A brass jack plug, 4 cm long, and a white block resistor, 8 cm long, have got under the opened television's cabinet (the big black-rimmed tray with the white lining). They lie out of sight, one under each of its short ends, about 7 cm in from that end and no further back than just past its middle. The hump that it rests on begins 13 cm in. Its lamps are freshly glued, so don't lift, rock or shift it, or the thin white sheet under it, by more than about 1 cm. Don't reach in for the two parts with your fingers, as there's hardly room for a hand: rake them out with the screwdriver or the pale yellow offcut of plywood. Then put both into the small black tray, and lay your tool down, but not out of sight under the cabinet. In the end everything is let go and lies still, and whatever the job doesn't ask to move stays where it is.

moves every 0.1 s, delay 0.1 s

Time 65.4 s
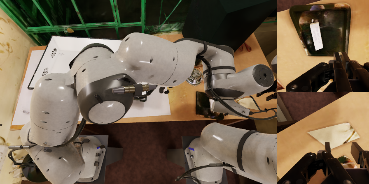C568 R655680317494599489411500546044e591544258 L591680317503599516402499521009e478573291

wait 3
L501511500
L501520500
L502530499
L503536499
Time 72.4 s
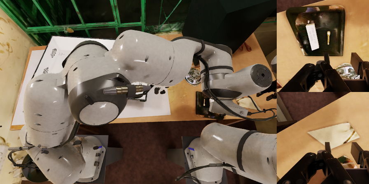C568 R655680317494599489411500546044e591544258 L588678316503599516402499521045e475570290

done
